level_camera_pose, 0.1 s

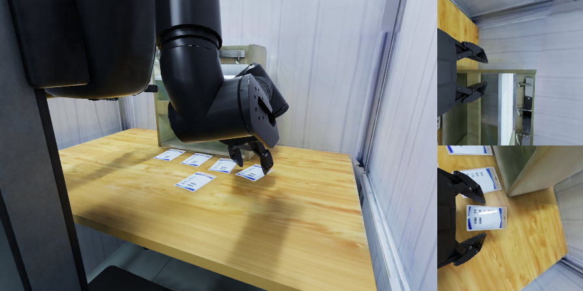R 113 322 711, 27 91 30, 74 0 -67, 87. L -262 83 948, 42 12 90, 91 -1 -42, 55. Camera 329, 0 31 95, 100 0 0
R528580428527591530574500433087 L435521487542512590591499458055

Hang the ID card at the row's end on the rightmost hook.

R528581428528591530574500433087 L435521487542512590591499458054
